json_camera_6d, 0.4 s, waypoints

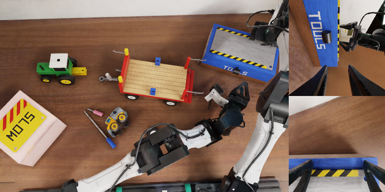R 470 -230 937, 17 -14 98, 94 33 -12, 85. L 358 -33 875, 50 -81 32, 0 -37 -93, 36. Camera 898, 0 -36 -93
{"right": {"position": [0.470, -0.230, 0.937], "rotation": [0.306, -0.934, -0.185, 0.936, 0.331, -0.121], "gripper": 0.085}, "left": {"position": [0.358, -0.033, 0.875], "rotation": [-0.867, -0.464, 0.183, 0.001, -0.369, -0.930], "gripper": 0.036}}

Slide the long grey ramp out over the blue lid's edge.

{"right": {"position": [0.462, -0.200, 0.928], "rotation": [0.392, -0.914, -0.108, 0.903, 0.405, -0.146], "gripper": 0.085}, "left": {"position": [0.358, -0.034, 0.873], "rotation": [-0.866, -0.463, 0.186, -0.003, -0.367, -0.930], "gripper": 0.036}}
